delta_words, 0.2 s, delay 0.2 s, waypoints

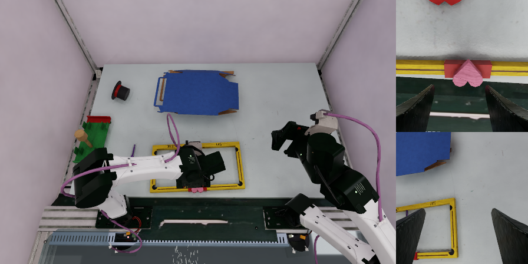R 257 664 361, -8 34 94, 95 31 -3, 83. L -39 871 278, -2 94 33, 100 1 4, 65. Camera 941, -2 87 49, 100 3 0

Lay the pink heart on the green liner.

R right 0 L right 9 down 3 near 4 tipnear 1 close 1
